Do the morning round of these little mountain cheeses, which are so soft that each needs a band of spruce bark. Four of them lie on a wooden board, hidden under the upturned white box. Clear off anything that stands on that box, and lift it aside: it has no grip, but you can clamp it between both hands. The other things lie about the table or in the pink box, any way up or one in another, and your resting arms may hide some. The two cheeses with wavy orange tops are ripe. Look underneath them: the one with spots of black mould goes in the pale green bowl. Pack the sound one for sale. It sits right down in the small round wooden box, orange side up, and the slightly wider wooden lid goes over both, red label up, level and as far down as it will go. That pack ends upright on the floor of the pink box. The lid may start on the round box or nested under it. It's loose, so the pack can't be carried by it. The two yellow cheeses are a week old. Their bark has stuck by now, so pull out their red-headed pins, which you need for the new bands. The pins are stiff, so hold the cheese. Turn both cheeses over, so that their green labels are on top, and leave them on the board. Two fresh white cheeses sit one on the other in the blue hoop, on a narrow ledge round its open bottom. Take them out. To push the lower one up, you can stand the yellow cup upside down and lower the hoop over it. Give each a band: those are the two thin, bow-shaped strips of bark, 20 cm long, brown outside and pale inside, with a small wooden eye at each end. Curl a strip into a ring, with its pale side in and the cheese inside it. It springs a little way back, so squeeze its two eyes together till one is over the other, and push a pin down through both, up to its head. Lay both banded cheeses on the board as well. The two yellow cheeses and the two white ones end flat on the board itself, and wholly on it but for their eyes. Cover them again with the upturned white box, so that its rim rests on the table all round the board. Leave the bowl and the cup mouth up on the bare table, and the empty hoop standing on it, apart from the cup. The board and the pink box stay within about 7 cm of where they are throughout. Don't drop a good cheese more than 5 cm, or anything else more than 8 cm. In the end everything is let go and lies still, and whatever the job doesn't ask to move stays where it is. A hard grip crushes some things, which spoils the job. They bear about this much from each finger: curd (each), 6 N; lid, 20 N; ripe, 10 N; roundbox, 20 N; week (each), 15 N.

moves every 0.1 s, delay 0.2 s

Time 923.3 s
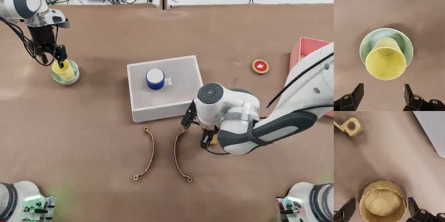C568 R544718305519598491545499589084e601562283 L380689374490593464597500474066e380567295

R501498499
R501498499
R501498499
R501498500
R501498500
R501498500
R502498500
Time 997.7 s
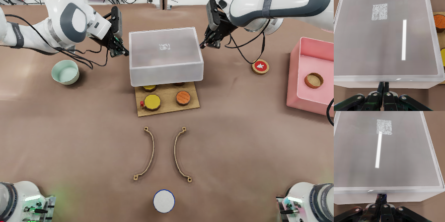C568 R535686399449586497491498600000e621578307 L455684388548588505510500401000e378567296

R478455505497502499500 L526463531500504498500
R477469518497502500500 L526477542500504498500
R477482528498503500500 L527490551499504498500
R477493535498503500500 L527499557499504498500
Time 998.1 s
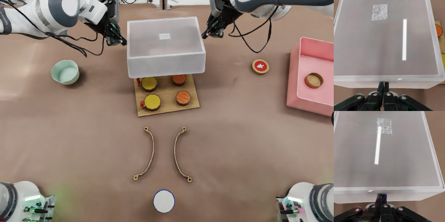C568 R535673402450587498492498600000e620576304 L455671392547588505509501400000e377565294

R477499540497503500500 L527505561499504497500
R477501543497503500500 L527506562499504497500
R476502545498503501500 L526506562499504497500
R476502546498503501500 L526504562499504497500
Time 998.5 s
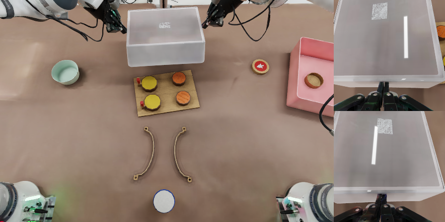C568 R535672411450587498494498600000e619581308 L455669404547588504506501400000e378571300

R476511539498503501500 L525512557500504497500
R477520532498503501500 L525521553500503497500
R477531520 L524535540500502497500
R477537511 L523544528500501497500
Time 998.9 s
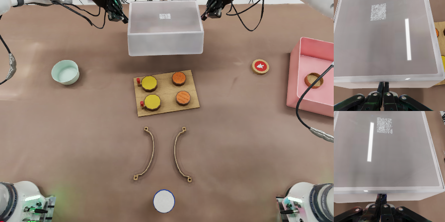C568 R535675424450587499496499600000e615594315 L455671418547588501503500400000e380584310

R478534504 L523546518500501497500
R478528501 L521543512501501497500
R478519502 L520534511502501497500
R479513502 L518527511503502497500
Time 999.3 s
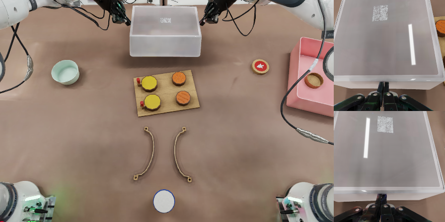C568 R536688428450587497498502600000e613605320 L456683424546589500503498400000e383597317

R480510502 L517522511503502496500
R482511502 L515521511503502496500
R483510501 L515518511502502496500
R484508501 L514515510502502496500
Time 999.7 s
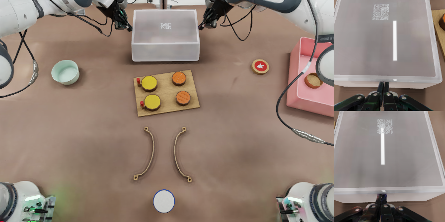C568 R536695429450587497498502600000e612610321 L456693425546589500503498400000e383602318

R484504501 L514511509502502496500
R484503500 L514511508502502496500
R489502500 L509510508502502496500
R494502501 L504510508502502496500
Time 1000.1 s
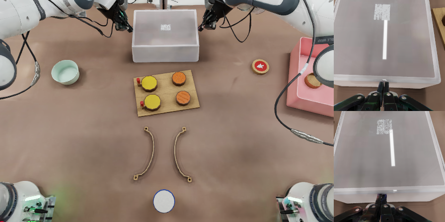C568 R536697429450587498498502600000e612611321 L456694426546589500503499400000e384603319

R499501502 L499510509502502496500
R503501503 L495510510501502496500
R506501503 L492509509501502496500
R508500503 L489509509501502497500
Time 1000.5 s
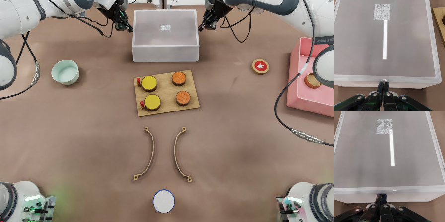C568 R536697429450586498498501600000e612611321 L456694426546589501503499400000e383603319

R511499503 L487508509501502497500
R509498503 L489507508500501497500
R510497502 L489507507500501497500
R509497501 L489507506500502497500
